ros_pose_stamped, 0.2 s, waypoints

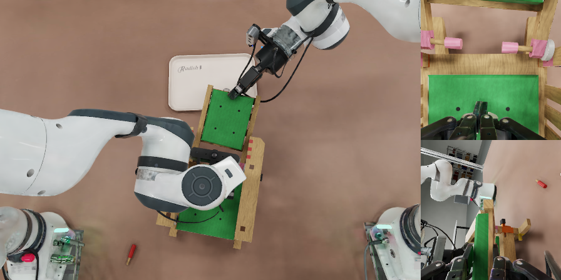R 352 -43 218, -62 72 -31, 38 -7 -92, 26. L 104 21 124, 17 -4 -98, -20 -98 1, 0. Camera -82 7 1034, 35 2 -94, -1 -100 -2
right_pose: {position: {x: 0.3517, y: -0.0430, z: 0.2183}, orientation: {x: -0.718, y: -0.373, z: 0.136, w: 0.571}}
right_gripper: {position: 0.0264}
left_pose: {position: {x: 0.1042, y: 0.0206, z: 0.1240}, orientation: {x: 0.991, y: -0.098, z: 0.089, w: 0.012}}
left_gripper: {position: 0.0000}

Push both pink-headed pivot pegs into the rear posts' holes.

right_pose: {position: {x: 0.3550, y: -0.0324, z: 0.2121}, orientation: {x: -0.718, y: -0.381, z: 0.154, w: 0.561}}
right_gripper: {position: 0.0003}
left_pose: {position: {x: 0.1043, y: 0.0206, z: 0.1240}, orientation: {x: 0.991, y: -0.098, z: 0.089, w: 0.012}}
left_gripper: {position: 0.0004}
